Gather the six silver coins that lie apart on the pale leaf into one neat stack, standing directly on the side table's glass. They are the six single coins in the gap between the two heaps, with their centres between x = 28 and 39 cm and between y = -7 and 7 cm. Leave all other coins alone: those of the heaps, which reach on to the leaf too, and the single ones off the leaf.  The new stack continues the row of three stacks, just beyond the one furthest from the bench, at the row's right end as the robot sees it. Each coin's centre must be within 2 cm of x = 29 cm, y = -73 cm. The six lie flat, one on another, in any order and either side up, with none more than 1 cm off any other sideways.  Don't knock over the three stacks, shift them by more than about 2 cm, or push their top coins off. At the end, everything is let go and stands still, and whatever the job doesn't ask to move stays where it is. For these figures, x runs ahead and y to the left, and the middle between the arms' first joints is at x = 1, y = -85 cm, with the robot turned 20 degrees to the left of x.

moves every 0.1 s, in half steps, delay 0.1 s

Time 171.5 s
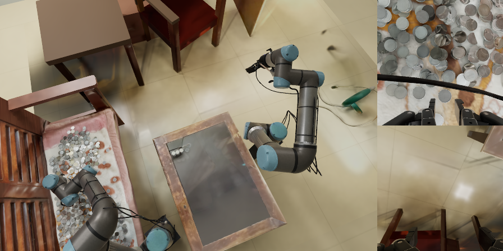C569 R594770447470587540423503437087 L323869283500600500401500487032

L498504496
hold
hold
hold
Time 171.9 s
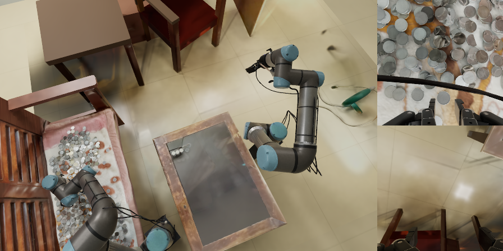C569 R594770447470587540423503437087 L322870282501600500401501487032

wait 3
L501514502506500503500
L501540502515500508500
L502552499521500509500
L504546498517500507500
L503534496514500504500
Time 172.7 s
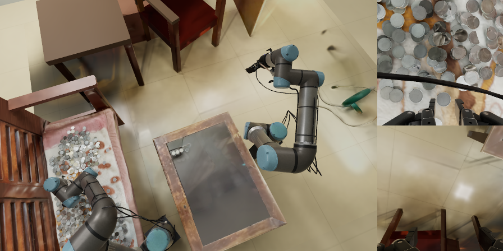C569 R594770447470587540423503437087 L322873283499600505401499487032

L502520499508500502500
L502510499
L502506499
L501502497
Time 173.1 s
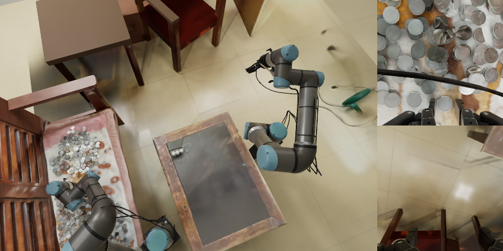C569 R594770447470587540423503437087 L323876282497600509401498487032

L499502498
hold
L500502500
hold
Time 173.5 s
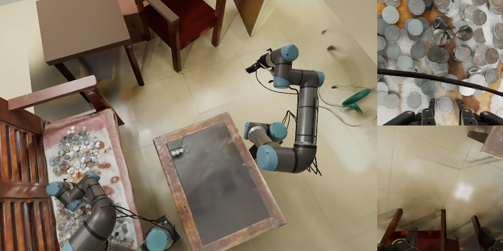C569 R594770447470587540423503437087 L323877282497599510401498487032

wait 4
L500500500
L500500500499500498468
L500500500499500498468
L500500500499500498468
hold
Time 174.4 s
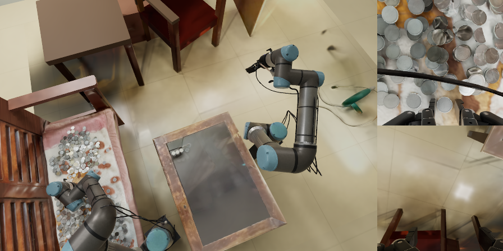C569 R594770447470587540423503437087 L322877282497599510401498487023

L502498499498502501477
L502498499498502501477
L502498499498500501478
hold
L502486499
L502476499
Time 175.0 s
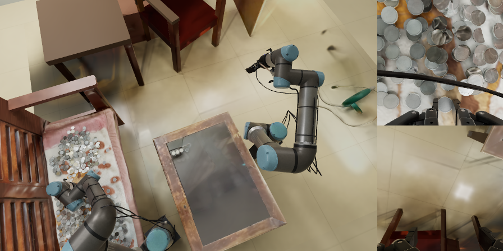C569 R594770447470587540423503437087 L322877282497600509401498487023

L501460502
L499446503
L497454504
L499464503
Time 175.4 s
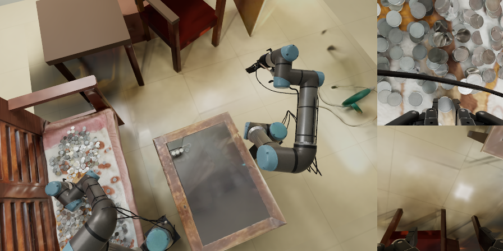C569 R594770447470587540423503437087 L323874282497600509401498487023

L499476503
L499486503
L499490503
L499492503
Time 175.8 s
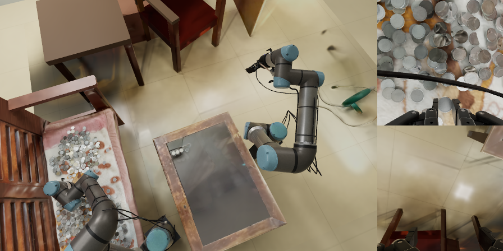C569 R594770447470587540423503437087 L323871282497600509401498487023

L499494503
L499496503
hold
hold
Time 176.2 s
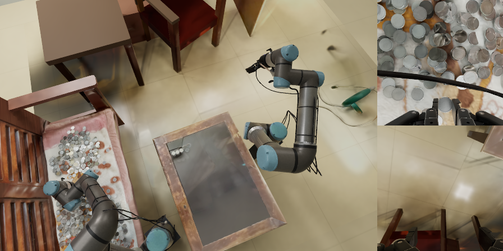C569 R594770447470587540423503437087 L323870282497600509401498487023

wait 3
L506500508500502500490
L522496533500508500490
L548488572499516498490
L582478619499526498490
L624470663496538497490
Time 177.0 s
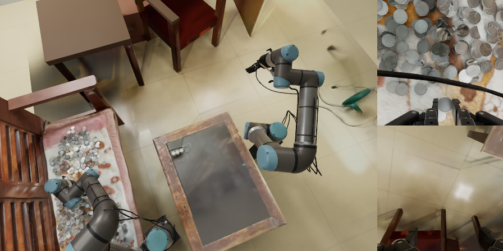C569 R594770447470587540423503437087 L325869286497600509401498490023

L668460703497548499490
L644466666497540499490
L680460683497546499490
L720456693496554500490
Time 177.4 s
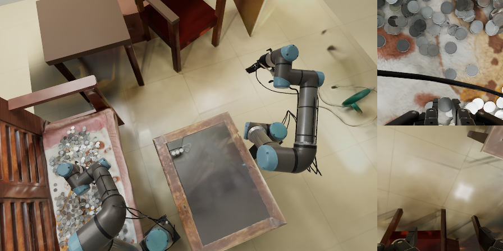C569 R594770447470587540423503437087 L341865307499600508400499507023

L684464653497544499490
L732458666496552500490
L677470618497538499490
L731462630496548500490
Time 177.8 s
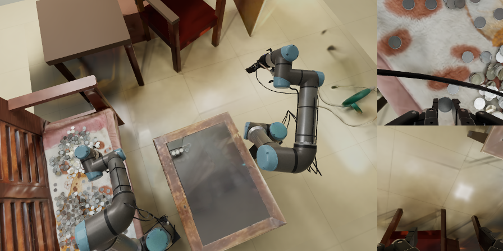C569 R594770447470587540423503437087 L365860328501600507404499526023

L678470595496538500490
L738462606496550500490
L687470577496538502490
L747460583496550502490
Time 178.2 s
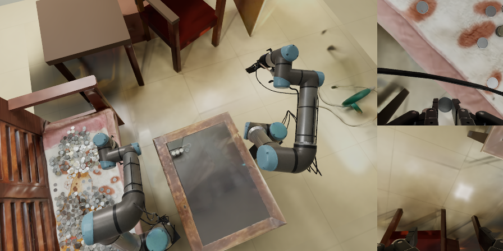C569 R594770447470587540423503437087 L389856341502600505410499543023

L693470560498538501490
L751462558496548502490
L797456545496558502490
L746464531496548502490
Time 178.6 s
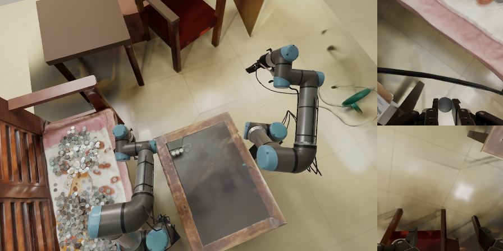C569 R594770447470587540423503437087 L420851351502600504421499561023

L781458515496554502490
L704470504496540502490
L732466489496546502490
L751462472496550502490
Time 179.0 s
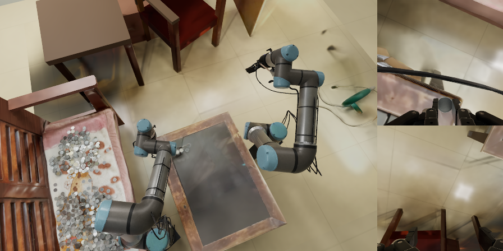C569 R594770447470587540423503437087 L450847354502600502435500576023

L703470472498540501490
L713468461499544503490
L704468449499542503490
L696470442497542504490
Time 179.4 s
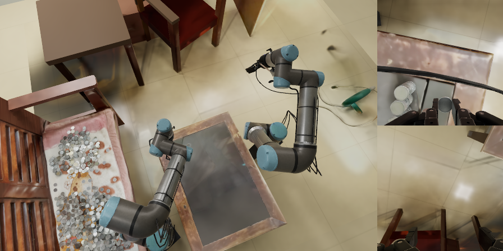C569 R594770447470587540423503437087 L474843351501600501448500586023

L673474441497536504490
L631480452498528501490
L584486466498518501490
L549492481500510500490
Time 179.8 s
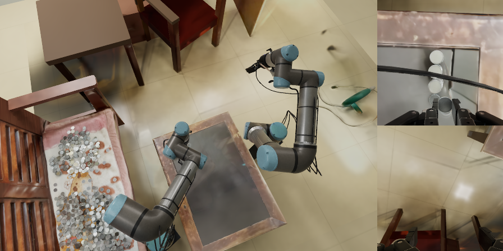C569 R594770447470587540423503437087 L496840344500600500463500593023

L526496489
L512498493
L505500497
hold
